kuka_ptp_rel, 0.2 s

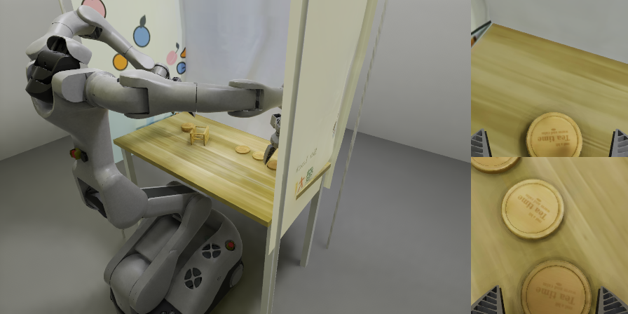R joints 0 -49 -102 -59 37 -30 59, 629 -322 39, 14 27 -95, 87 -50 -1, 88. L joints -37 38 149 -113 -157 -16 48, 629 263 108, 55 20 -81, 35 -94 0, 114. Camera -397 -884 766, 67 52 -53, 61 -79 1

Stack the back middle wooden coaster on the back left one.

R: PTP_REL {A1 0.68, A2 0.10, A3 -1.04, A4 0.03, A5 0.80, A6 0.29, A7 -0.39}
R: GRIP(89.3)
L: GRIP(115.9)
